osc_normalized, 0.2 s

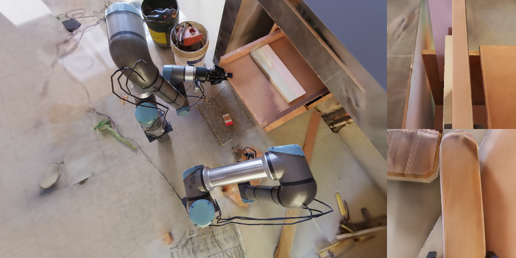R 431 -245 29, 9 11 -99, 74 -67 0, 43. L 440 192 620, 82 -57 1, 1 0 -100, 19. Camera 44 -105 1309, 15 22 -96, 85 -52 1

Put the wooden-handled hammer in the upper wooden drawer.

[0.001, 0.000, 0.106, 0.000, 0.000, 0.000, 0.95, -0.007, -0.012, 0.000, 0.000, 0.001, -0.012, 1.00]
